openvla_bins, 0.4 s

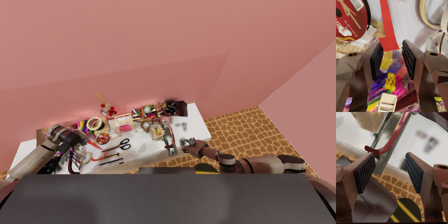R 105 198 719, -37 7 92, 76 -55 35, 40. L -574 211 810, -17 41 90, -62 66 -42, 25. Base. Head 0 58. Camera 878, 0 -53 -85

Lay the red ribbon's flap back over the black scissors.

128 128 128 128 128 128 134 129 129 125 126 124 125 69 128 128 128 128 128
